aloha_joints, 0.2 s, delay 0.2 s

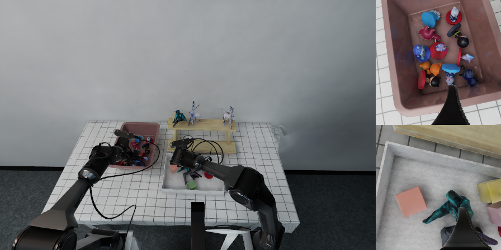R joints 54 117 -92 -28 63 57, 333 0 112, 42 -14 -90, 12 -97 21, 40. L joints -8 72 -51 2 40 8, 323 259 203, 55 -6 -83, -28 -95 -12, 56. Camera -103 14 882, 66 -2 -76, -2 -100 1
[-0.137, 1.258, -0.899, 0.026, 0.690, 0.147, 0.56, 0.947, 2.050, -1.598, -0.495, 1.100, 0.991, 0.40]

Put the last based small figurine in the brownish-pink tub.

[-0.429, 1.556, -1.224, 0.105, 0.860, 0.544, 0.51, 0.687, 1.736, -1.384, -0.366, 1.059, 0.741, 0.41]
